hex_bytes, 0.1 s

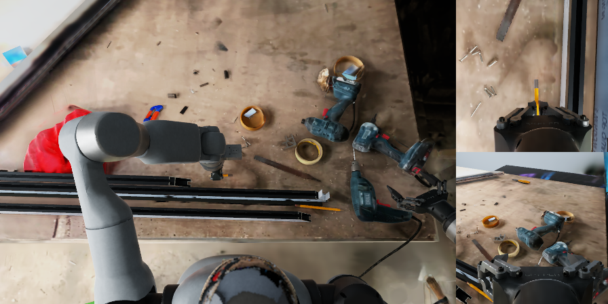R 490 990 268, -33 56 76, 92 0 39, 102. L -18 1220 340, 11 99 0, 3 0 -100, 6. Camera 1257, 1 94 33, 100 -1 0

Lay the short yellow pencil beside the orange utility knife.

8008008008008008000007FC7FC807800800800FFF
